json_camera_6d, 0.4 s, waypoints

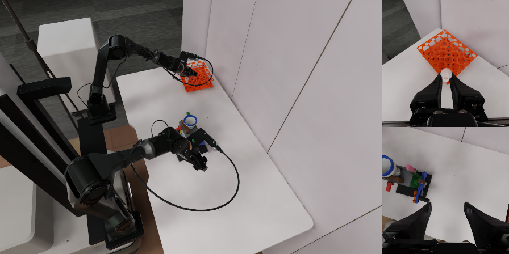R 23 117 880, 34 36 87, 62 61 -49, 72. L -23 -305 1293, 26 -5 96, 92 33 -23, 16. Camera 959, 0 -63 -78
{"right": {"position": [0.023, 0.117, 0.880], "rotation": [0.710, -0.704, 0.013, 0.617, 0.614, -0.493], "gripper": 0.072}, "left": {"position": [-0.023, -0.305, 1.293], "rotation": [0.304, -0.943, -0.132, 0.916, 0.328, -0.231], "gripper": 0.016}}

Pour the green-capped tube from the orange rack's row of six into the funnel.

{"right": {"position": [0.023, 0.117, 0.880], "rotation": [0.711, -0.703, 0.014, 0.617, 0.613, -0.493], "gripper": 0.073}, "left": {"position": [-0.015, -0.307, 1.289], "rotation": [0.299, -0.943, -0.150, 0.909, 0.329, -0.257], "gripper": 0.000}}
